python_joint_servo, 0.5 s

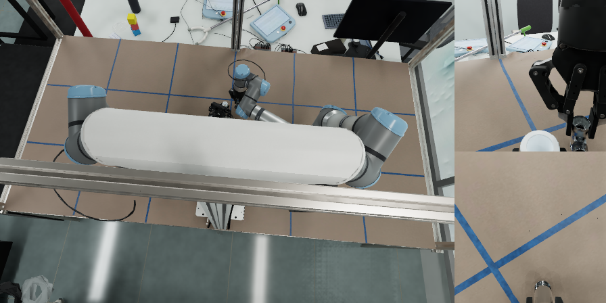R joints 38 -36 68 -86 118 92, 549 -49 62, -5 1 -100, -55 -84 2, 26. L joints -16 -127 -77 -148 -49 -47, 511 29 85, 82 -30 -48, -35 -94 -3, 41. Camera -266 -24 1541, 32 1 -95, 8 -100 2
right.servo_j([0.657, -0.626, 1.192, -1.500, 2.051, 1.610])
right.gripper.move(0.026)
left.servo_j([-0.278, -2.218, -1.350, -2.574, -0.856, -0.818])
left.gripper.move(0.041)

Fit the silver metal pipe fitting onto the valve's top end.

right.servo_j([0.653, -0.626, 1.177, -1.482, 2.049, 1.614])
right.gripper.move(0.000)
left.servo_j([-0.276, -2.223, -1.332, -2.589, -0.855, -0.818])
left.gripper.move(0.001)
